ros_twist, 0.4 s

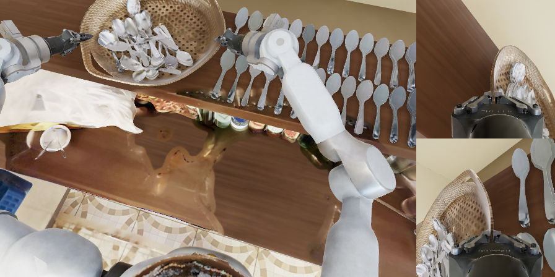R 752 144 384, 53 64 -55, 6 -68 -73, 6. L 657 559 387, 85 -23 -47, 24 -63 74, 5. Camera 77 0 1050, 42 11 -90, 25 -97 0

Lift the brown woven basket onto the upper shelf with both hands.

right_twist: {linear: {x: 0.035, y: 0.001, z: -0.033}, angular: {x: 0.00, y: 0.00, z: 0.00}}
right_gripper: {position: 0.000}
left_twist: {linear: {x: 0.037, y: 0.000, z: -0.033}, angular: {x: 0.00, y: 0.00, z: 0.00}}
left_gripper: {position: 0.000}
